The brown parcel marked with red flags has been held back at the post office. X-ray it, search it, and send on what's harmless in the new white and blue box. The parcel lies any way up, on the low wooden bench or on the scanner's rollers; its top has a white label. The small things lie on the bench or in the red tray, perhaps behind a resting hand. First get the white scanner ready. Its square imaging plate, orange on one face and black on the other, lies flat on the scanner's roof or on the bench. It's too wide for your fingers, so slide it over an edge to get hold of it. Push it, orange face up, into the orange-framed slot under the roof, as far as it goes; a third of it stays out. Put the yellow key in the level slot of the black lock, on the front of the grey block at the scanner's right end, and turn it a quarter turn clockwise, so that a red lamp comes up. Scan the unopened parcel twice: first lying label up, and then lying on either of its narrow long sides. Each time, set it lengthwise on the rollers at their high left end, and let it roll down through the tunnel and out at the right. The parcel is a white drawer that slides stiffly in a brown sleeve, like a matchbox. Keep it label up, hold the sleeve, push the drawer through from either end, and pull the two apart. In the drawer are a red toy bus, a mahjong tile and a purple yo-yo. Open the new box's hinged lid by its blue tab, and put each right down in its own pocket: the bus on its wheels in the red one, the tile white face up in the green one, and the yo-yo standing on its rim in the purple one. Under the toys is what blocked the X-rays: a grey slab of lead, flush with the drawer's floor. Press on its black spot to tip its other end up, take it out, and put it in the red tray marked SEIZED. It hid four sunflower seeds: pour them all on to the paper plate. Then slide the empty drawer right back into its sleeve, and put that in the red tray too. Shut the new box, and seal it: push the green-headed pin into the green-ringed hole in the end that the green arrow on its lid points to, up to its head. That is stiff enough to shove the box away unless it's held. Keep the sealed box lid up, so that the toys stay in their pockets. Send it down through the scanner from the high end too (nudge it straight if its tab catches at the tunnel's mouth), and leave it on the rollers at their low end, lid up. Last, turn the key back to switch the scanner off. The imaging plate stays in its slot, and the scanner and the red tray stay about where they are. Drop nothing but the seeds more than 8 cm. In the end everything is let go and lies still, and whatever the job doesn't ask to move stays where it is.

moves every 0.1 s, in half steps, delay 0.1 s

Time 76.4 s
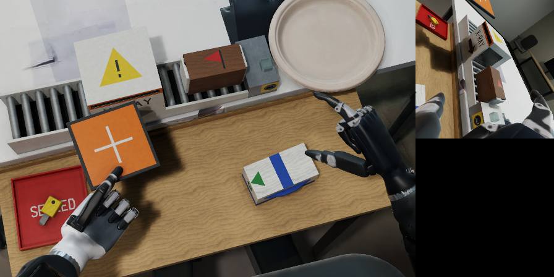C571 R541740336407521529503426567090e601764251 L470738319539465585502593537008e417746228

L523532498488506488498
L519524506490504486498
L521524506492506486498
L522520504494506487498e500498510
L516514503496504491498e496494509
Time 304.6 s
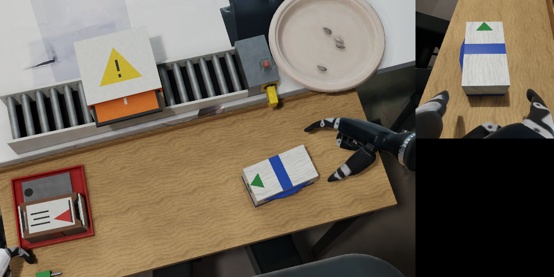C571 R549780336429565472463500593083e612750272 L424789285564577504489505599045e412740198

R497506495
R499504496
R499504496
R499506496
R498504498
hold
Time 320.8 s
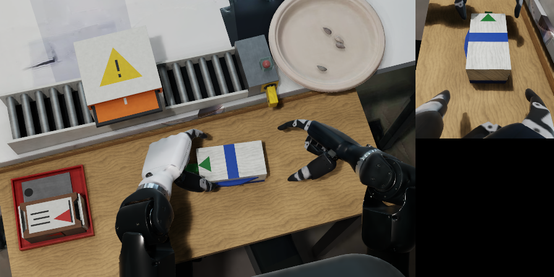C571 R535779337424564489485500599081e569764263 L502782334569571511485500599081e480763246

L540518502
L520512502
L506508499
L500502500500500500460
L498502500500500500460
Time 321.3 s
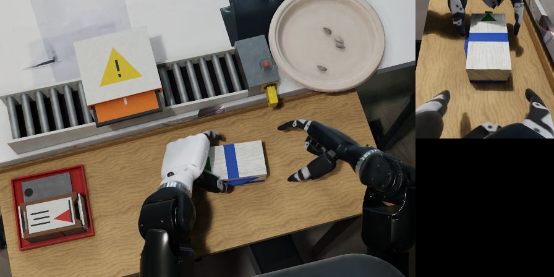C571 R535779337424564489485500599081e569764263 L508784335569572511486499599066e483763246

L500502500500500500460
L500500500500500500460
L498500500500500500460
L500502500500500500460
L500484500
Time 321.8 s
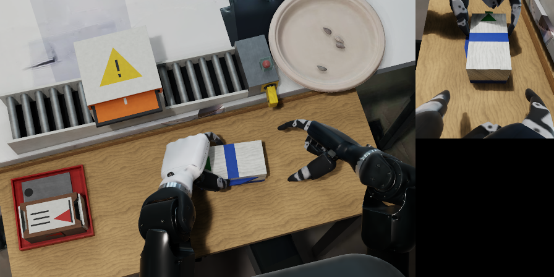C571 R535779337424564489485500599081e569764263 L508784335569572511486499599063e483763246

L500464500
L500454500
L501446504e515490517
L503458507e516492513
L507474507
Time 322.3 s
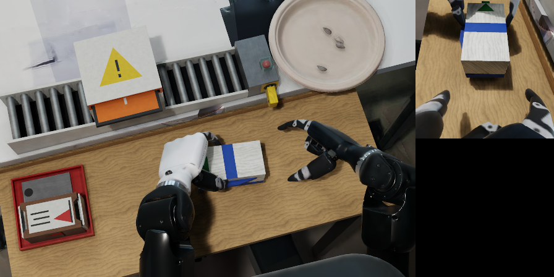C571 R535779337424564489485500599081e569764263 L507778334568572510485501599063e484762247

L506488503
L502490502
L502490502
L504490503
L504492503
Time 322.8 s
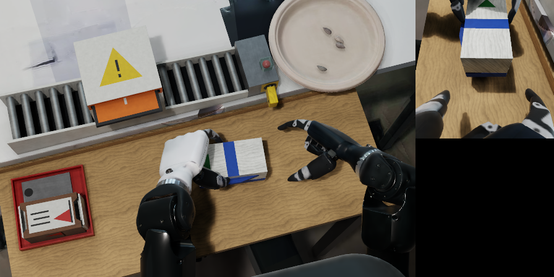C571 R535779337424564489485500599081e569764263 L507777334568572510485500599063e485762248

L502494502
hold
hold
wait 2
R499498506509500498496 L474492487500504500490
R498494510519500496500 L450482474500506500490
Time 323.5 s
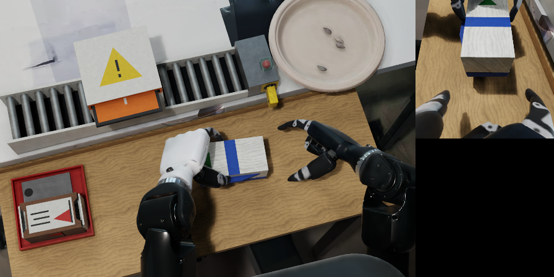C571 R535779338425565489485500599081e569764263 L508776334569572509487500599063e484762248

R498494512525500495500 L426476469502506500490
R499500504515502497500 L447488482
R498504502515502497495 L448488482502502502490
R497498507522500494495 L446482475500506500490
R495498505524500492500 L430478470502506500490
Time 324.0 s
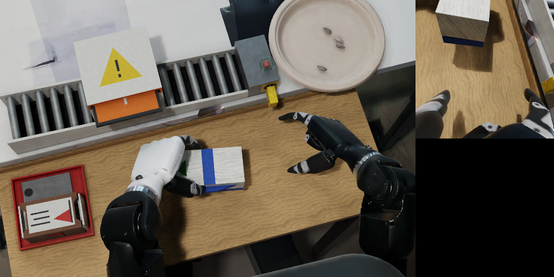C571 R534777341427569503485480597077e568765260 L496770327570571505494500600063e474763246

R498502502515502497500 L444488483
R498502502515500497495 L448488482502502500490
R497500506522500494495 L446482475500506498490e425496490
R497500506523500494500 L428478474500506500490e403492485
R498504500513502496500e515506485 L440490484
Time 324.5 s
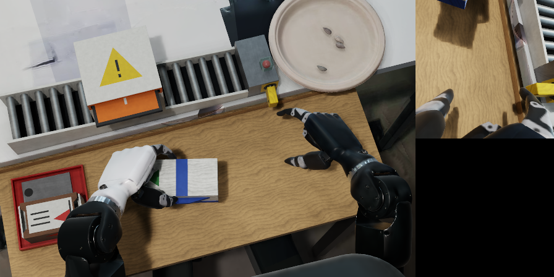C571 R534775344430570515485465592072e568766257 L484766322572570503498498600063e462763245

R500504500513502496494e517506485 L444486485501502504490
R505502507520502494494 L443478479500506500490
R508502510526502493500 L425472477502506500490e398474480
R506506503515500495500 L441484489e416476482
R502508500513500494494 L441486491
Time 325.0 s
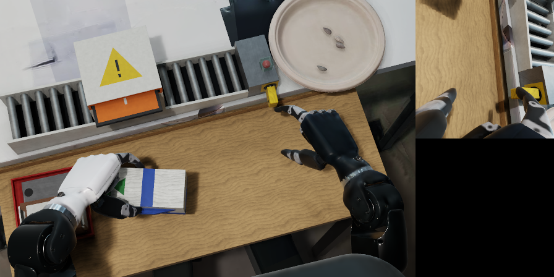C571 R532774345433569528484450585066e570767253 L468761317571571501502497600064e442759241

R503502507520502494494 L442480485500504502490
R501502506523500494500e531504488 L426474482500506502490e413458477
R502506500513500496500e534504492 L440482493e421460477
R512510502513502494494 L438486496
R514504511520504494494 L436480494500500500490
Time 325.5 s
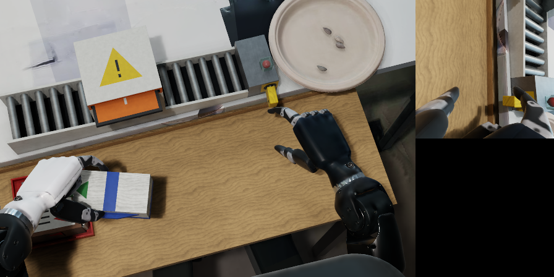C571 R531772347435565540482437575057e574768252 L457756314571570498506497600064e426751237

R506506509524502492500 L426474494e429448478
R502506502513500494500e531500500 L442480497500498502490e433450477
R504506503513500494494e536500501 L438484504499496506490
R514504511522502492494 L435478510
R516506513524502490500 L426470514e446442494
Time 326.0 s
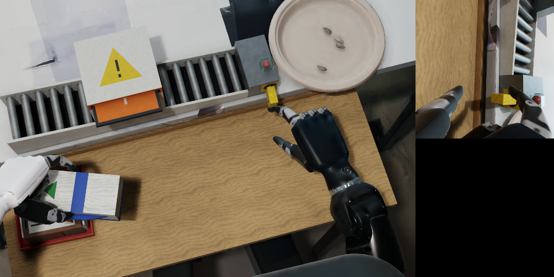C571 R531772350439560552480425563048e578768252 L444751314571571496508497600064e415742235

R509508506513502494500 L445476512e449446488
R505506505513500494500e527496507 L446482524499488506490
R504502509522500494500e532494512 L448482539499486504490
R515504515524502490500 L441476550499486504490
R519502520524504490500 L447478563501482504490e481454537
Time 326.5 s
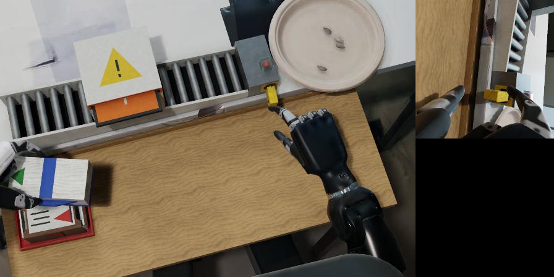C571 R532773351442553562476416549048e582767253 L432746320570572500502498600064e408733238

R512498521526502493500 L460482572501480504490e488456542
R506498520526500493500e521490528 L468486573499480506490
R506500513515500495500e522490523 L479488547499488504490
R513498517514502492500 L490490553502488502490
R517494520520502494500 L493498566500484502490
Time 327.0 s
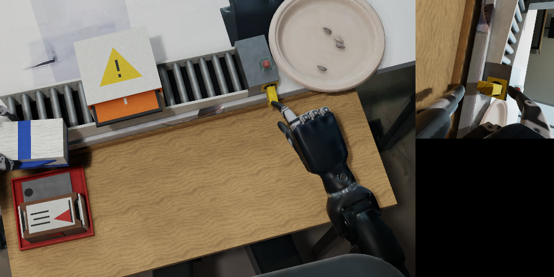C571 R533772354445544571472410534048e585766258 L425744334565575508489498599064e408727247

R515496519522502494500 L495498577500482502490
R508500514513500496500 L498494553500488500490
R503500507 L500494545502490500490
R501496504 L498500544500490502490
R502498500 L498502544500490500490
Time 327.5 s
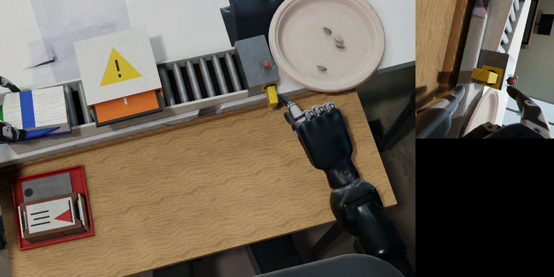C571 R534772357446539575470408526048e585764261 L425745346563577514480499598064e412725256

R502498500e515496507 L501500537500492500490
Re515496507 L498500530502492500490
R509498504 L496498520502494500490
R506498503 L496504511
L494510509e515512509
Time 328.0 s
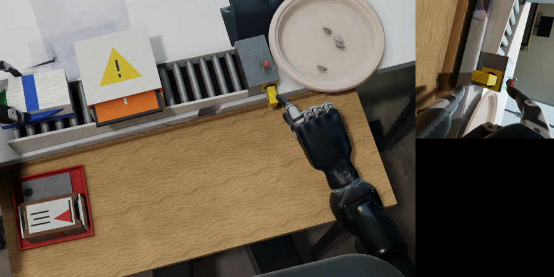C571 R534772357446539575469408525048e587764262 L425746352562577516475499597064e415724262

L495514507500496500490e517516507
L501516506
L499518504
L494514501
L492504500
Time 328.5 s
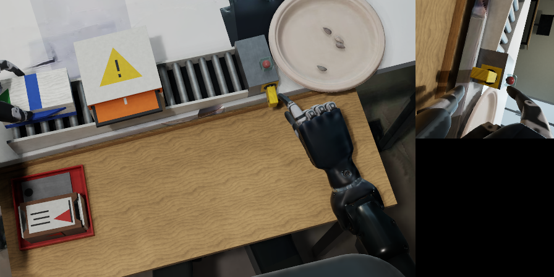C571 R535772357446538575470408525048e587764262 L426749354562577517475500597064e418726264

L494500501
L494500501
L492500500
L492500500
L494500501
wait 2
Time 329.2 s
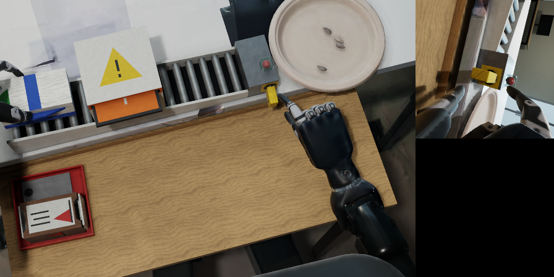C571 R535772357446539575470408525048e587764262 L425750354562577517474499597064e418726263

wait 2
L500512500500498502490
L500522500
L502530498
L504532499498500502490
L504522499498500502528
L504510499500500502528
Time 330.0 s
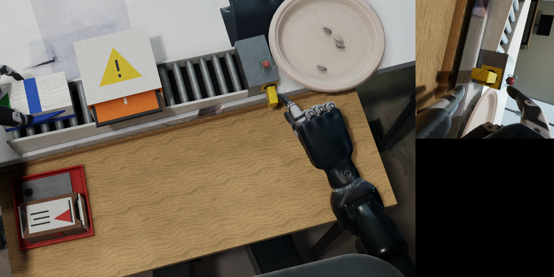C571 R535772357446538575470408525048e587764262 L424754354560578518472499596064e418728263

L504502499500500500522
L503506496498500500505
L503508496
L503506496
L503506496
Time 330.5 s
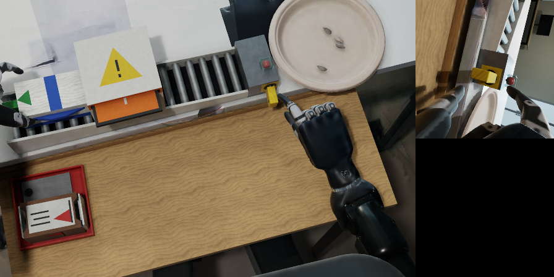C571 R535772357446538575470408525048e587764262 L425754354560578519472497596081e418728263

L494480497
L487454495
L484444489
L482438486e486482497
L489456461e482502476
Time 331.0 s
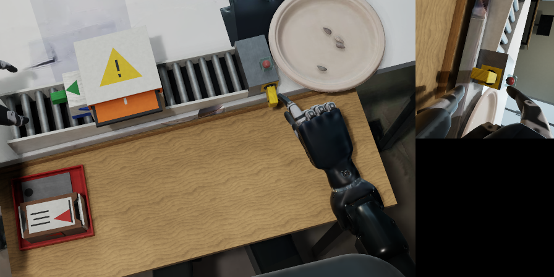C571 R535772357446538575470408525048e587764262 L423747352560578518473499596081e417726262

L495468440
L495486452
L495498454
L499496451
L500494449
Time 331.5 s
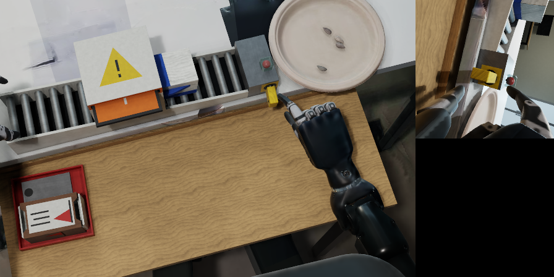C571 R535772357446538575470408525048e587764262 L423740343560578519473497596081e413727256

L497498465
L499498471
L501498474
L499496475
L498498477
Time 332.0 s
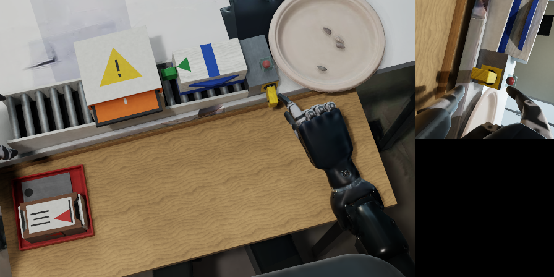C571 R535772357446538575470408525048e587764262 L423739335560578519473497596081e410729250

L498498479
L500498480
L500498480
L499498482
L498500487
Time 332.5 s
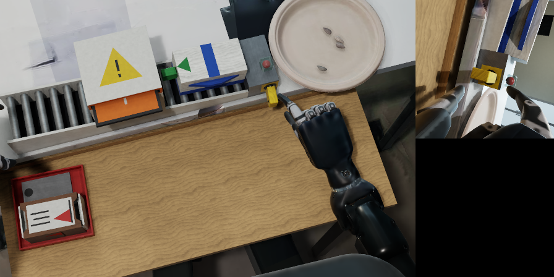C571 R535772357446538575470408525048e587764262 L423738332560578520473497596081e409729247

L499502494
L501502496
hold
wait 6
R492508511
R481514523
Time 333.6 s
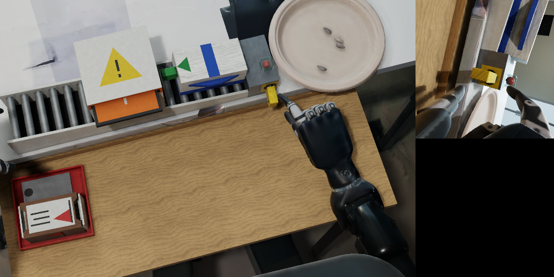C571 R535773358447539575470408525048e586763263 L423738331560578519473498596081e408729246

R474514528
R471506525
R477500514
R485496505
R490496498500500500460
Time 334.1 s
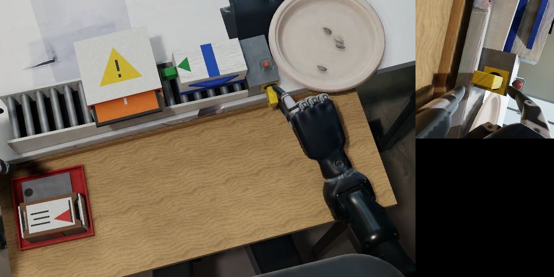C571 R532775363447539576470408526048e583762268 L423738331560578519473498596081e408729246

R493500497500500500460
R493502497500498500482
R493502497500498500482
R493500497500498500482
R493500497503498484490
R493502497508500469490
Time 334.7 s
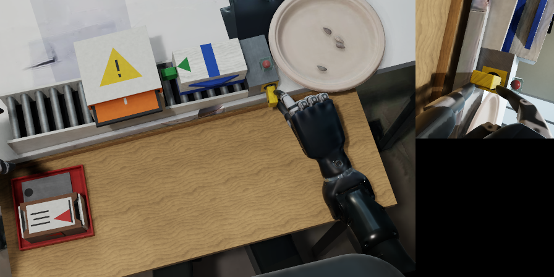C571 R532775363449539576468409525023e583762268 L423738331560578519473498596081e408729246

R494504497510498461490
R491506494508496459487
R482498488510492459500
R480496488512492461500
R480498488512492461500
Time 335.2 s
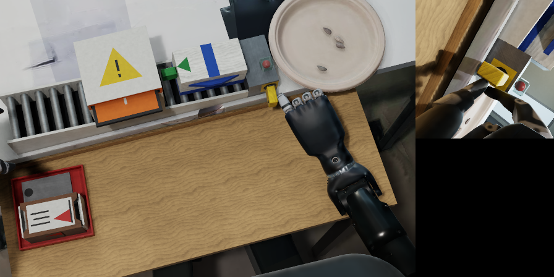C571 R535775364466548581440423520000e588761269 L423738331560578519473498596081e408729246

R480500488510492461500
R480500488510492461500
R480500488510492461500
R480500490510494461500
R480502490510494461500
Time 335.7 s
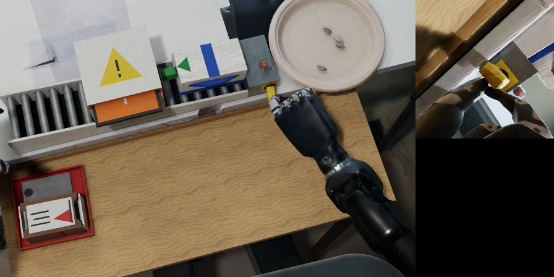C571 R534774364482549585417446514000e593759271 L423738331560578519473498596081e408729246

R478504490508492461500
R478504490508492461500
R478506490508492459500
R478506490506492458500
R478508488506492460500
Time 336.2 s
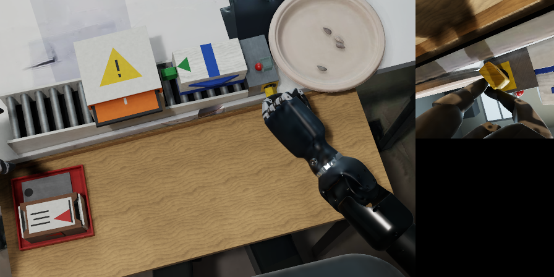C571 R534773365501544590403479511000e596756275 L423738331560578519473498596081e408729246

R480510488506492460500
R480512488506494460500
R480514488504494458500
R480516488504494460500
R482516488504494460500
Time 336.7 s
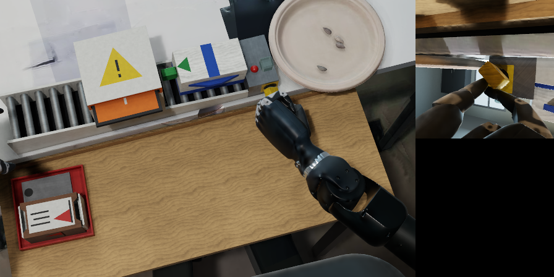C571 R533771365515533593401513511000e596752280 L423738331560578519473498596082e408729246

R482516488503494464500
R484518489502494470500
R486518489497494483500e502480523
R488520488495494493500e505484517
R490518490494492497540
